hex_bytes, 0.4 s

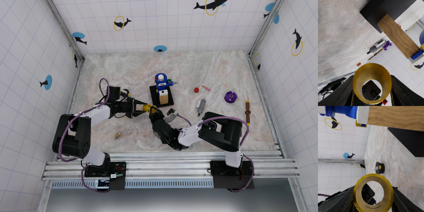R -66 835 446, -36 21 91, 20 97 -14, 39. L -114 843 468, 83 50 23, 15 -61 77, 39. Camera 945, -4 87 49, 100 4 0

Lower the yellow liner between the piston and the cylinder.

800800800800800800AAC800800800800800800720
